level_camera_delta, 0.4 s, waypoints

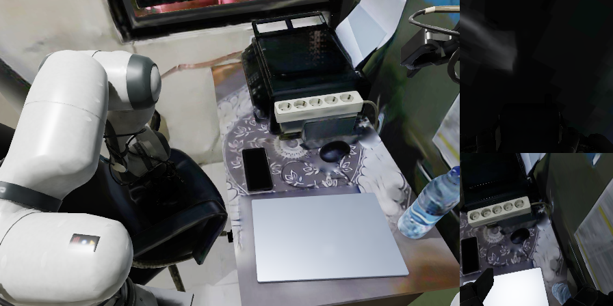R 306 305 406, 7 87 50, 98 2 -18, 89. L -344 962 675, 7 100 -6, 61 0 79, 65. Camera 712, -7 75 66, 100 9 0

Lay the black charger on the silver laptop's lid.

L500498499500500500475
